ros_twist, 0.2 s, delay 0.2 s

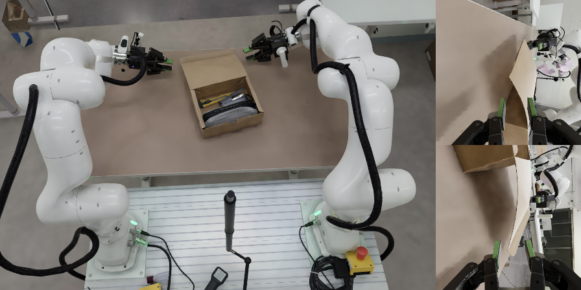R 668 -131 66, -16 95 -27, 12 29 95, 36. L 622 198 76, -1 -96 -28, 6 -28 96, 37. Camera -272 22 1138, 43 -1 -90, -5 -100 -2

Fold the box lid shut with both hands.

right_twist: {linear: {x: 0.000, y: 0.000, z: 0.000}, angular: {x: 0.00, y: 0.00, z: 0.00}}
right_gripper: {position: 0.037}
left_twist: {linear: {x: -0.001, y: 0.000, z: 0.002}, angular: {x: 0.02, y: -0.01, z: 0.01}}
left_gripper: {position: 0.037}
